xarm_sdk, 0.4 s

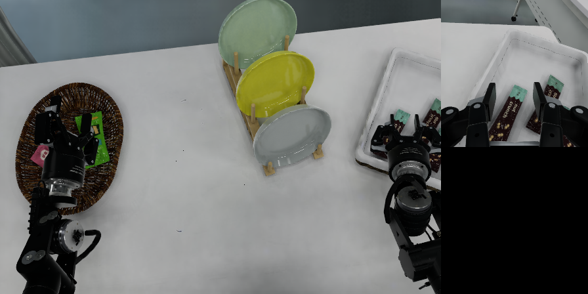R 513 -353 118, 82 -28 -50, -21 -96 20, 46. L 588 317 190, 99 -13 -4, 9 41 91, 87. Camera 161 70 1130, 31 -3 -95, -10 -99 0
right.set_servo_cartesian([513.0, -353.4, 118.1, 158.3, -57.7, 6.3])
right.set_gripper_position(444)
left.set_servo_cartesian([587.9, 316.9, 190.5, 92.4, 24.6, 83.7])
left.set_gripper_position(850)

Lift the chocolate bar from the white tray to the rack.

right.set_servo_cartesian([498.6, -350.7, 94.3, 179.1, -50.0, -20.6])
right.set_gripper_position(437)
